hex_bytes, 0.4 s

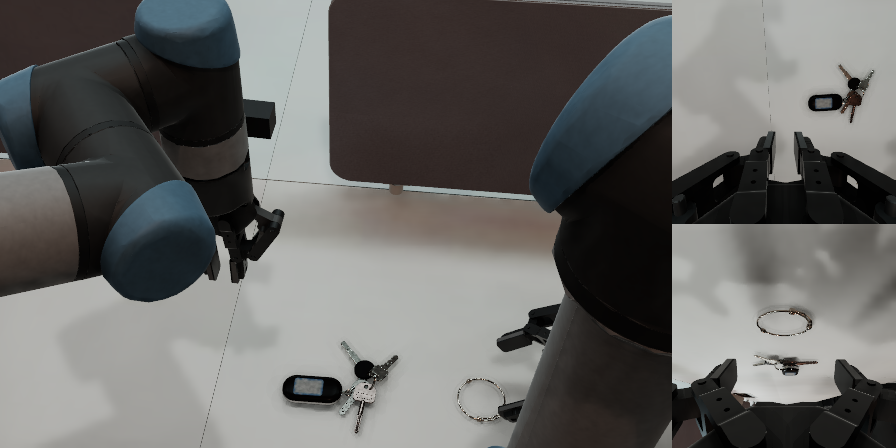R 197 809 507, -78 62 9, -12 0 -99, 85. L -115 639 537, 0 100 0, 99 0 -17, 18. Camera 868, 0 73 68, 100 0 0

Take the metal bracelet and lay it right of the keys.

done
